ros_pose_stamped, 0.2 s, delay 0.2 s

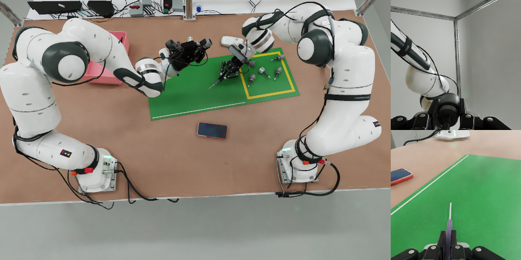R 455 -161 46, -54 71 -45, 81 59 -2, 10. L 431 -50 353, 13 -81 57, -5 57 82, 30. Camera -174 26 1018, 31 -2 -95, -4 -100 1
right_pose: {position: {x: 0.4552, y: -0.1607, z: 0.0459}, orientation: {x: -0.390, y: -0.757, z: -0.227, w: 0.472}}
right_gripper: {position: 0.0098}
left_pose: {position: {x: 0.4305, y: -0.0503, z: 0.3534}, orientation: {x: 0.463, y: 0.048, z: 0.052, w: 0.884}}
left_gripper: {position: 0.0295}

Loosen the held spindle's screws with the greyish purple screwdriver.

right_pose: {position: {x: 0.4669, y: -0.1619, z: 0.0300}, orientation: {x: -0.384, y: -0.755, z: -0.241, w: 0.474}}
right_gripper: {position: 0.0003}
left_pose: {position: {x: 0.4239, y: -0.0460, z: 0.3654}, orientation: {x: 0.478, y: 0.038, z: 0.071, w: 0.875}}
left_gripper: {position: 0.0004}
